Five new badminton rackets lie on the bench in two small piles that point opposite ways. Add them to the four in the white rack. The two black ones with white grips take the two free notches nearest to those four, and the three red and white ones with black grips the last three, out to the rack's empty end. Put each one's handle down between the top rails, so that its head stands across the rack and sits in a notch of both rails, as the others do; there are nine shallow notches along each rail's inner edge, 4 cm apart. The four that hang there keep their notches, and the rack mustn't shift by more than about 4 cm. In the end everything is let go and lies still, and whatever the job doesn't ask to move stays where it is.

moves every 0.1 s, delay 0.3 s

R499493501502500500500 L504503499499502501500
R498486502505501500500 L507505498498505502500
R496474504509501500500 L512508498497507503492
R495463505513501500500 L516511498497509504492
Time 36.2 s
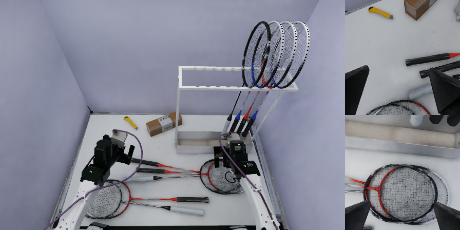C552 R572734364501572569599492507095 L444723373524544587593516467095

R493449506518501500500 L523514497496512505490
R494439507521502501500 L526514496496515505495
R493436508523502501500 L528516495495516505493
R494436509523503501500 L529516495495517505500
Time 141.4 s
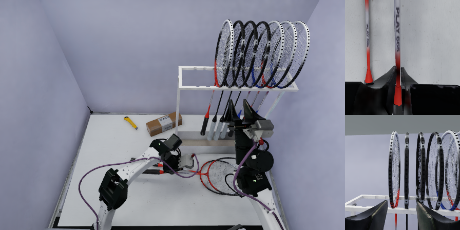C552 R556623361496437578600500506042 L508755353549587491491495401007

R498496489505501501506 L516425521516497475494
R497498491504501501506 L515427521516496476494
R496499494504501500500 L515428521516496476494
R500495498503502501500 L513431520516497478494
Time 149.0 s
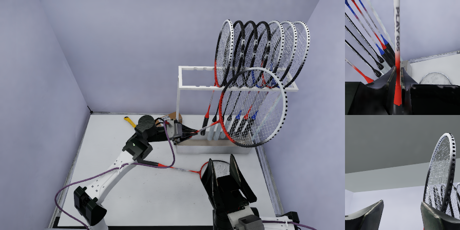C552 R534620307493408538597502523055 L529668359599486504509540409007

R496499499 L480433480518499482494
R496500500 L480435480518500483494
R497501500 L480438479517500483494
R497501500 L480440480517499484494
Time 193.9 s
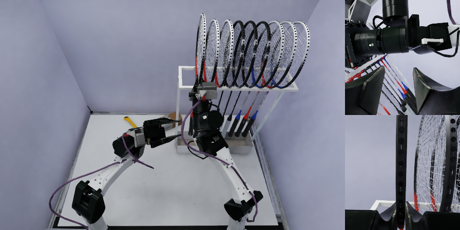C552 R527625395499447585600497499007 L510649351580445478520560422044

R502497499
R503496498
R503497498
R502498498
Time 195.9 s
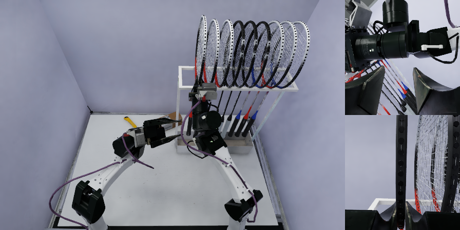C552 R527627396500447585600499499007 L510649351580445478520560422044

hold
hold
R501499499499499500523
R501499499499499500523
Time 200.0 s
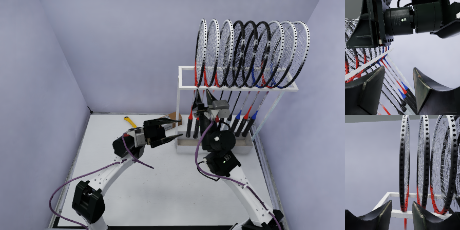C552 R528624375491447584599500511029 L510649351580445478520560422044

R498503498
R499503498
R501501498
R503499498
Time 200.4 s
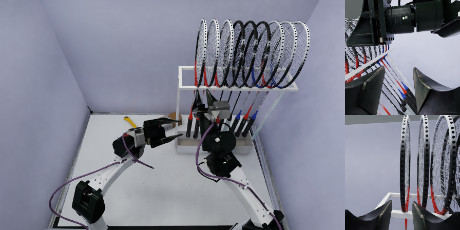C552 R527624375491447584599500511029 L510649351580445478520560422044

R504497498
R503498499
hold
hold
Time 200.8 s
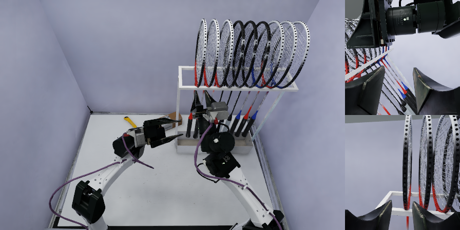C552 R527625374491447584599500511029 L510649351580445478520560422044

hold
hold
hold
hold
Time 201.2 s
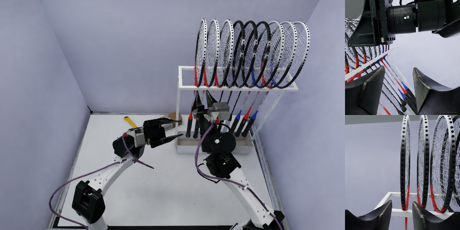C552 R528624374492446584599500510029 L510649351580445478520560422044

hold
hold
hold
hold
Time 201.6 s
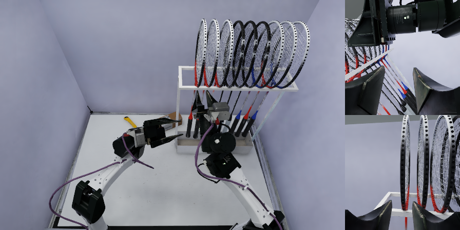C552 R528624374492446584599500510029 L510649351580445478520560422044

hold
hold
hold
hold
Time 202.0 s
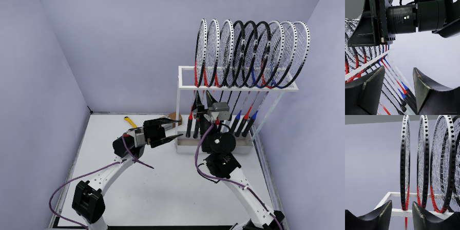C552 R528624374492446584599500510029 L510649351580445478520560422044

done
